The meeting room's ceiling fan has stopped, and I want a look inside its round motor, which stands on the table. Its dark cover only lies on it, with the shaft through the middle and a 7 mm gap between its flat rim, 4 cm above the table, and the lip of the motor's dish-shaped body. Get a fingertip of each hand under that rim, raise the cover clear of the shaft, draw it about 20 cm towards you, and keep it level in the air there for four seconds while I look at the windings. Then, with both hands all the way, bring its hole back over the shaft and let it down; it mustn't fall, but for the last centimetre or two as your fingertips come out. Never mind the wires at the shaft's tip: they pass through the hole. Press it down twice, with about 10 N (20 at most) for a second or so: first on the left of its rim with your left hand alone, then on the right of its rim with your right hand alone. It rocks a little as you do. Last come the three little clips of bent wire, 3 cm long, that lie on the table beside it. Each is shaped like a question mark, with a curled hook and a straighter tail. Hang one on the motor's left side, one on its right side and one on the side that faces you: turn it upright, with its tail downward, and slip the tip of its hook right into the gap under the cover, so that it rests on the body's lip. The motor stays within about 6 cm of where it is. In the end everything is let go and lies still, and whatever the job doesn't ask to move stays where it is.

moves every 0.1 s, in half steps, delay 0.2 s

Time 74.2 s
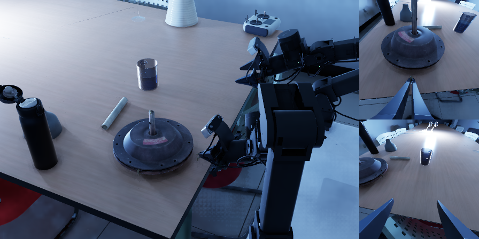C537 R549657517414543526529499596086 L513675439425549543549498587005

R500496500 L490510498495500503497
L493508496493498503497
R500496502 L493508494493498503497
L496508493493498503497
L496508493495498503497
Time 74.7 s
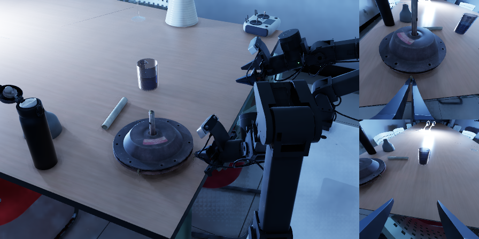C537 R550657517414543528530499595086 L511675441425549544549498587005

L496508493495498503497
L496508493495498503497
L496504493
L497502495
L497502497
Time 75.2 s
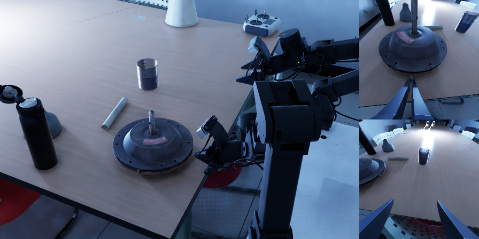C537 R550657517414543528531499595086 L511676440424549543549499587005

hold
hold
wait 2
L493504503
L488508507
L487510511
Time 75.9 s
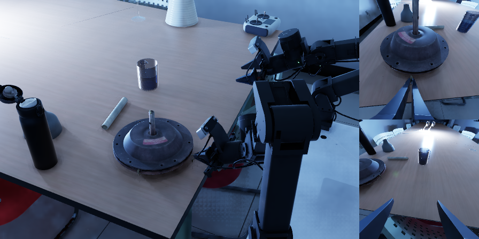C537 R550657517414543528531499595086 L511677440424549542548500588005

L489510514
L491508514
L495506513
L497502512
L500502510
